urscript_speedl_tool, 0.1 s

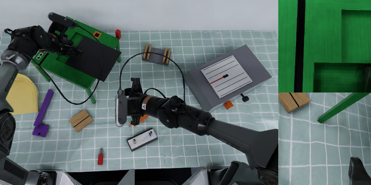R -36 685 255, -61 68 42, -1 -53 85, 27. L -216 682 440, 22 87 43, 90 -2 -43, 0. Camera 847, 3 93 37, 100 -3 0

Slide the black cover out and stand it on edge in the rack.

speedl(in_tool([0.002, 0.057, 0.075, -0.47, 0.14, -0.48]), a=5) # right
rq_move(187) # right
speedl(in_tool([0.040, -0.036, -0.081, 0.00, 0.00, 0.00]), a=5) # left
rq_move(255) # left
